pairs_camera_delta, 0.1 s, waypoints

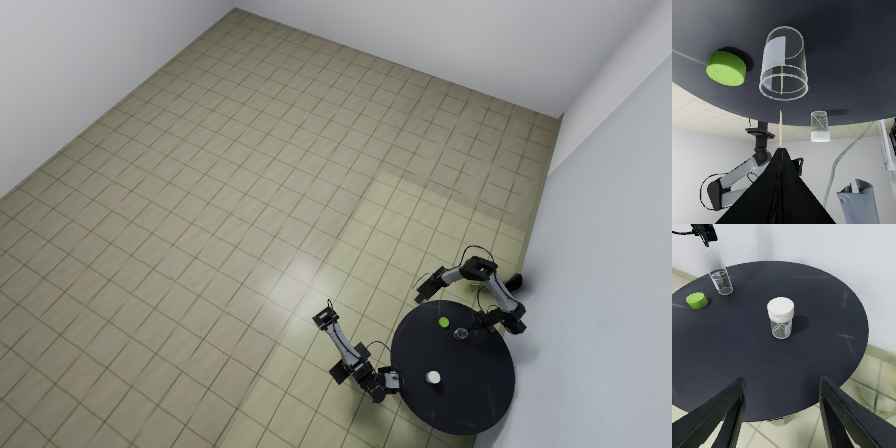R 279 682 1368, 89 18 42, 5 88 -47, 60. L 634 494 1471, -63 59 51, 43 81 -41, 0. Camera 2056, 0 -47 -88

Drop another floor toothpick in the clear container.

R: position x=+0 y=+0 z=+0 rotation rx=+0.2 ry=-0.1 rz=+0.0 grip=+1 | L: position x=-8 y=+2 z=-2 rotation rx=-1.0 ry=-1.6 rz=+0.8
